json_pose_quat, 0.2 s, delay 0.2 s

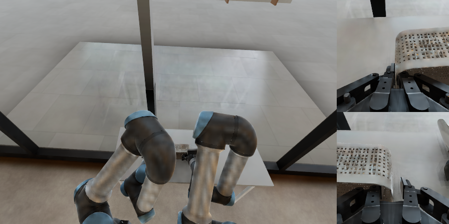R 459 -137 46, 75 9 -65, 11 -99 -2, 28. L 448 100 47, 76 -5 -65, -6 -100 1, 3. Camera -68 2 1003, 68 2 -73, 5 -100 3
{"right": {"position": [0.459, -0.137, 0.046], "rotation": [0.031, -0.908, -0.044, -0.414], "gripper": 0.028}, "left": {"position": [0.448, 0.100, 0.047], "rotation": [0.018, 0.908, -0.024, 0.418], "gripper": 0.003}}

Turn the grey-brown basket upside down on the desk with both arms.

{"right": {"position": [0.417, -0.140, 0.057], "rotation": [0.031, -0.950, -0.054, -0.307], "gripper": 0.027}, "left": {"position": [0.407, 0.100, 0.057], "rotation": [0.021, 0.951, -0.032, 0.306], "gripper": 0.028}}
